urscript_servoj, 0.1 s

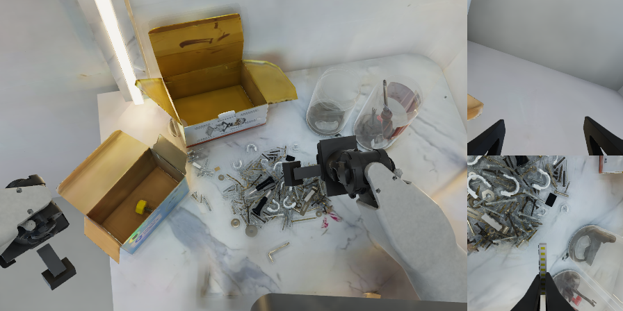R joints -9 -25 33 120 74 -30 91, 473 -71 126, 38 10 -92, 90 19 39, 5. L joints -8 106 -26 -135 -29 7 75, 286 460 195, -2 42 -91, -68 66 32, 69. Camera 155 96 966, 36 2 -93, 6 -100 0
servoj([-0.1601, -0.4347, 0.5750, 2.0877, 1.2965, -0.5149, 1.5878]) # right
rq_move(242) # right
servoj([-0.1334, 1.8479, -0.4617, -2.3644, -0.5069, 0.1155, 1.3038]) # left
rq_move(60) # left

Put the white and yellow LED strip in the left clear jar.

servoj([-0.2416, -0.4032, 0.5598, 2.0693, 1.3898, -0.6058, 1.6257]) # right
rq_move(255) # right
rq_move(55) # left
